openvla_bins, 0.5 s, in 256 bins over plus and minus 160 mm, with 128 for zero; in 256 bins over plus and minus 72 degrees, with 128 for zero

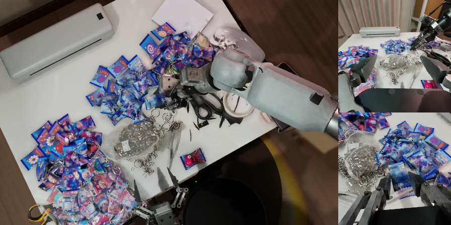R -35 -36 1206, -61 22 76, -12 -97 18, 40. L -45 160 1058, -33 -82 46, 94 -34 7, 88. Camera 1214, 0 -22 -98

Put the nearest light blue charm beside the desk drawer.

186 162 120 126 127 124 96 128 128 128 128 128 128 255
